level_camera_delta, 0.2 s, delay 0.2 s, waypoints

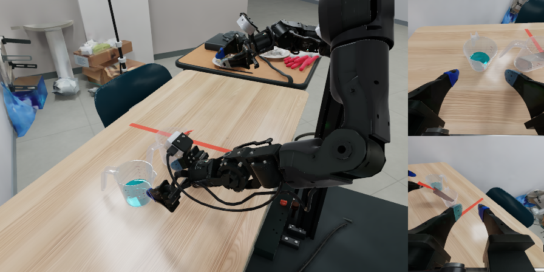R 45 310 838, -93 30 -20, -28 -25 93, 31. L -97 469 508, -80 47 38, 44 2 90, 93. Camera 565, 0 57 82, 100 0 0

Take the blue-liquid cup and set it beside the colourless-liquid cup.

done
